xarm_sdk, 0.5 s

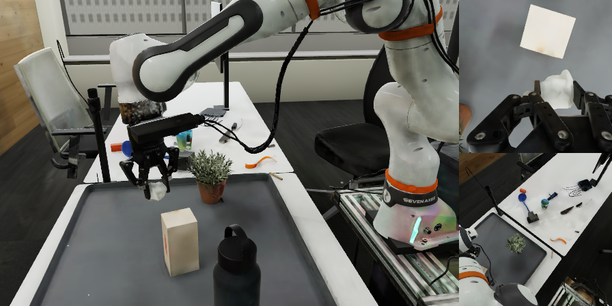R 630 7 173, -11 13 -98, 86 51 -3, 45. Camera 550 759 593, -11 -91 -40, -99 12 0
arm.set_servo_cartesian([630.5, 6.6, 173.4, -178.4, -9.8, 120.7])
arm.set_gripper_position(433)

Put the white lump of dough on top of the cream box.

arm.set_servo_cartesian([587.7, 59.4, 178.7, -179.9, -10.0, 120.4])
arm.set_gripper_position(42)
